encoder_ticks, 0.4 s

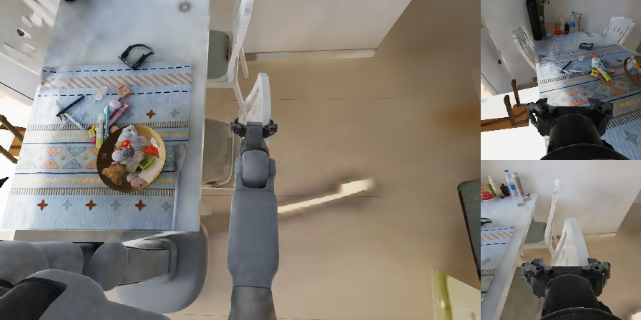R joints -130 13 75 98 82 -22 0, 486 -572 145, 77 -2 -64, -5 -100 -3, 102. L joints 129 -70 -74 -136 -27 31 31, 300 340 133, 78 -22 -59, -28 -96 -1, 102. Camera 151 -565 860, 25 5 -97, 1 -100 -5
564,2195,2900,3168,2978,1800,2046,102,3515,1246,1209,501,1736,2397,2398,102

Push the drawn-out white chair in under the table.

567,2183,2884,3233,3003,1809,2097,102,3515,1246,1209,501,1736,2397,2398,102
